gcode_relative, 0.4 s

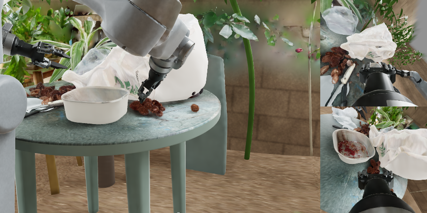R 412 -337 78, 58 44 -69, 82 -34 47, 76. L 427 -18 172, 52 -78 -34, -33 -55 76, 53. Camera -605 -702 359, 91 29 -29, 30 -95 0

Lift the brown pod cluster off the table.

T1 G91 G1 X4.4 Y-0.3 Z-3.8 A-1.0 B-0.5 C1.9 S74.9
T2 G91 G1 X-4.2 Y-8.5 Z0.5 A-1.5 B0.9 C-1.2 S51.9
